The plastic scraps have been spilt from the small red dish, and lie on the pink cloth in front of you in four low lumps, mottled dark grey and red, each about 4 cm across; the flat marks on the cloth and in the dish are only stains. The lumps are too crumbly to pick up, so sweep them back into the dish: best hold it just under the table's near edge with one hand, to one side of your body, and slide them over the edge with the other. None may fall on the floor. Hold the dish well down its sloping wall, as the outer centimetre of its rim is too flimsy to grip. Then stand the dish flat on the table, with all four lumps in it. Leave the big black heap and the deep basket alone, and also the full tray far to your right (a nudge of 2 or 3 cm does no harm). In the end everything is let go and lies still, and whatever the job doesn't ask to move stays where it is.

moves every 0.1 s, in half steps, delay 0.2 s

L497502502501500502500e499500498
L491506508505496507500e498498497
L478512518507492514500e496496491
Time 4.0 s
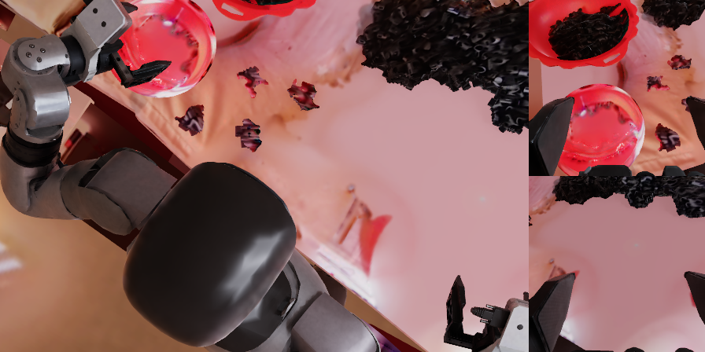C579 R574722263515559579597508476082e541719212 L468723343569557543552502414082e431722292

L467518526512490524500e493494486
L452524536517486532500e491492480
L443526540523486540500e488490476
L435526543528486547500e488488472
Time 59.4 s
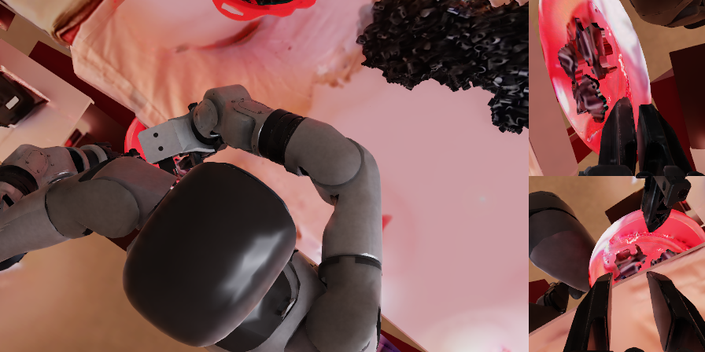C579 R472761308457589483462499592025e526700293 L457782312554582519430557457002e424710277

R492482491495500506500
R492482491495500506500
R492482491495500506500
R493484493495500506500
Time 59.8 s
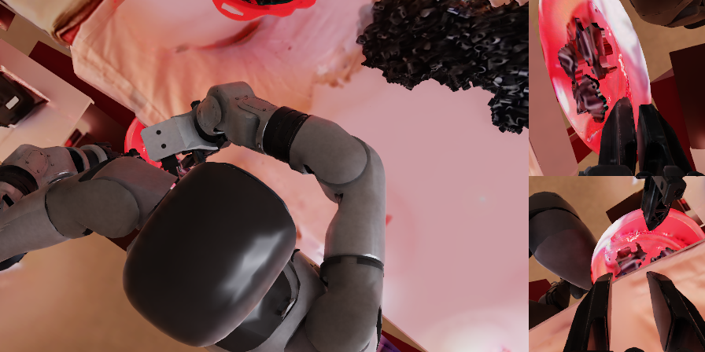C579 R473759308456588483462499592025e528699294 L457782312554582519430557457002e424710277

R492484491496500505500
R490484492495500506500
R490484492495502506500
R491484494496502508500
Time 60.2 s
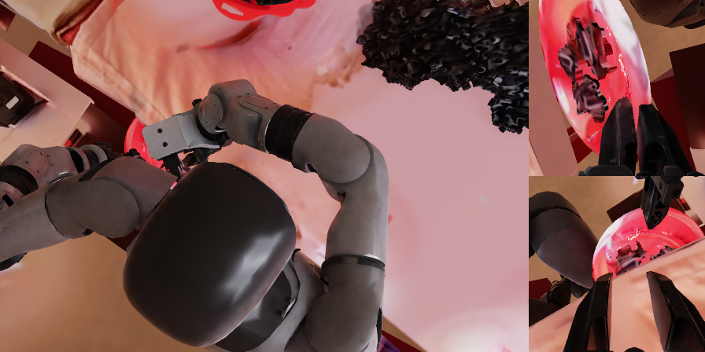C579 R474758308457588482462500592025e528698294 L457782312554582519430557457002e424710277

R494484495497502507500
R493484493496500505500
R491484494495500506500
R491484494495500506500
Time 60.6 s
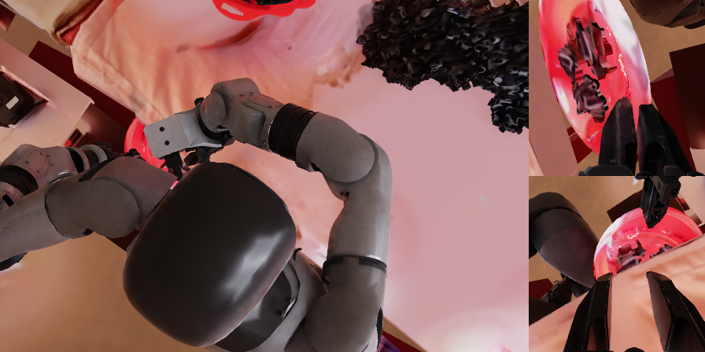C579 R475757309456588483462500593025e529697294 L457782312554582519430557457002e424710277

R490486492495500506500
R490488492497500507500
R490490492496500508500
R489490491495500506500
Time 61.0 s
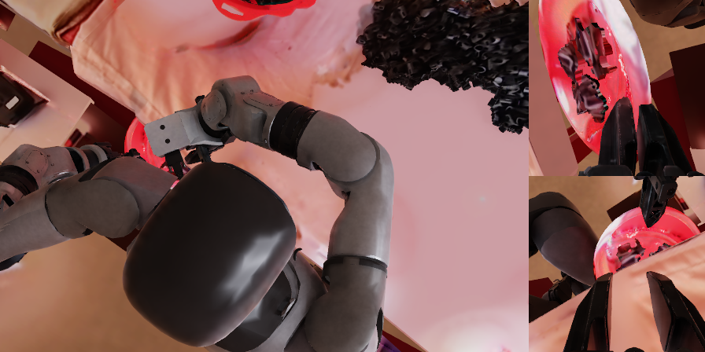C579 R475756309457588482462500592025e530696294 L457782312554582519430557457002e424710277

R487492492495500506500
R488492494496500505500
R490494492
R493496493
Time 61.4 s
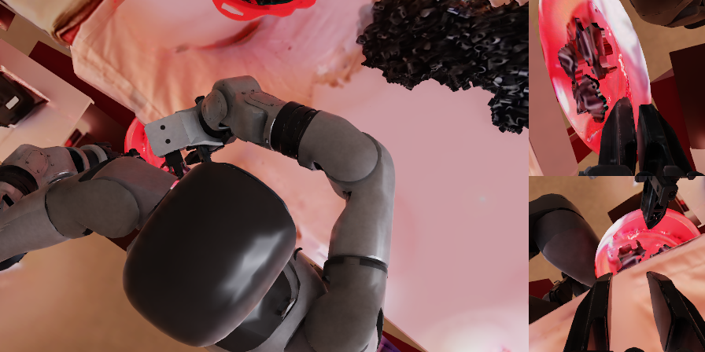C579 R475755309456588482462500592025e530696294 L457782312554582519430557457002e424710277

R495498496
hold
hold
hold
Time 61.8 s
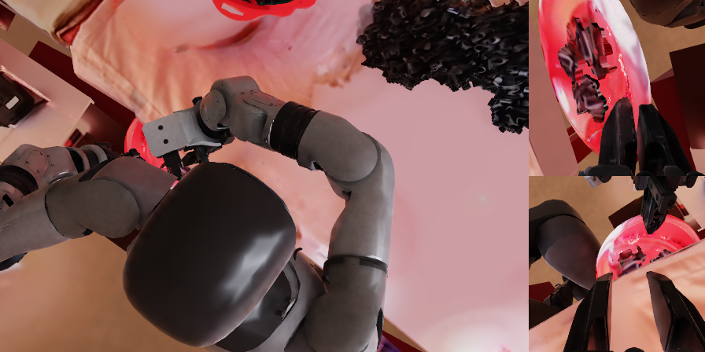C579 R474754308455587481462500592025e530696294 L457782312554582519430557457002e424710277

hold
R512496499499506503500 L493498493
R522494497499510503500 L483498485
R529490492499512503500 L475498478502502499499
R528490491499512503500 L472500473
R528490491499512503500 L472498473
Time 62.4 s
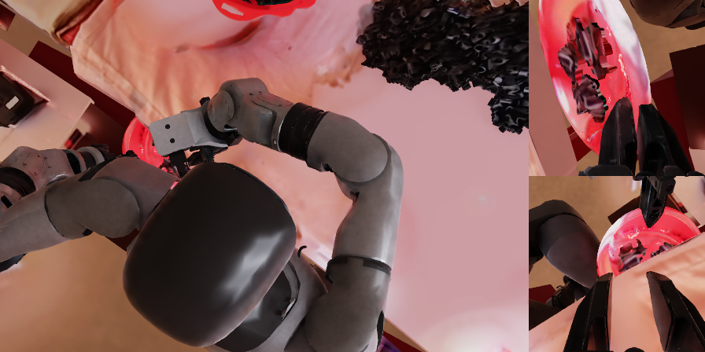C579 R477754308453586483466500594025e533696294 L456782311555581520431558457002e424709276

R526490492499512503500 L472498473501502502499
R521490492501510502500 L475498478
R521490492501510502500 L474500479503500501499
R523490494499510503500 L472500478
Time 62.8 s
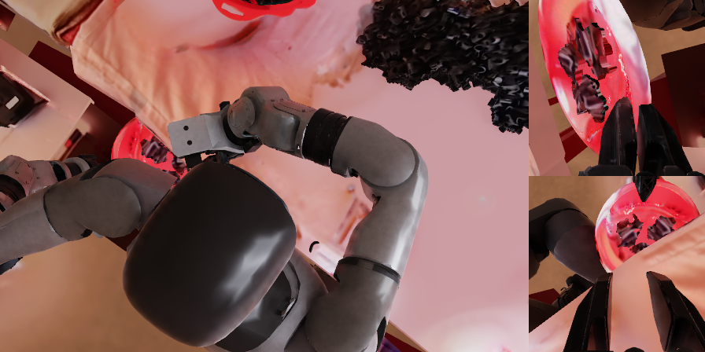C579 R482752307451586486474500596025e540695292 L452781307556580520431559458002e423707274

R525490495499512503500 L469500473
R525490495499510503500 L471500469
R525490495501510502500 L471500469501500502499
R525490495502510503500 L471500469
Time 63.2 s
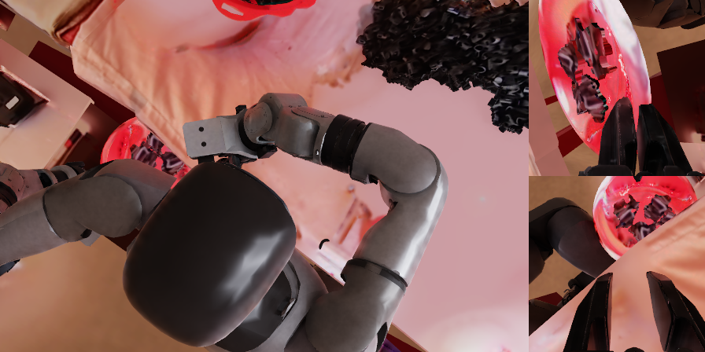C579 R486751306449585490481500598025e545694290 L448780304557579522431560459002e423705273

R524490493502512503500 L470500467
R518492495501508502500 L478502472
R515492494501508502500 L477502470498500501499
R519490496501508502500 L474500469
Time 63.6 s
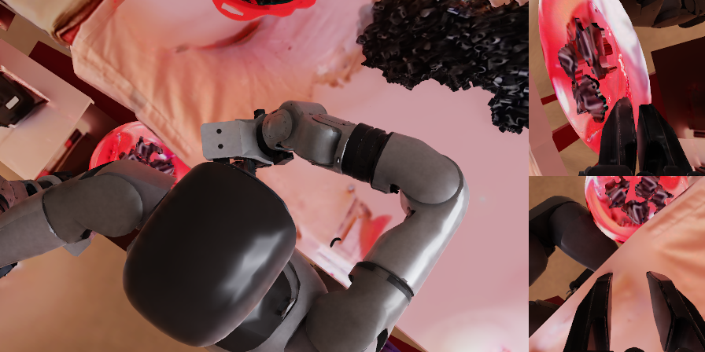C579 R491750305447584494488500599025e551693287 L444779301557579523432561460002e423704272

R524490496499510503500 L468500464498500501499
R524490496499510503500 L469498463
R524490496501510502500 L468498464498502501499
R524490496501510502500 L468498461
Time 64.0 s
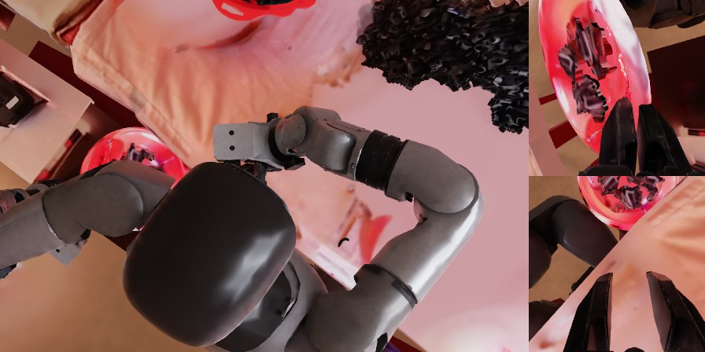C579 R494748305446584496493500600025e554692285 L441779298558578524433562461002e423703272

R514494495 L476502468
R512494496501506502500 L479494470499500503499
R518492497501506502500 L478486469500498500499
R520492498501508502500 L478484469502498499499e496482501
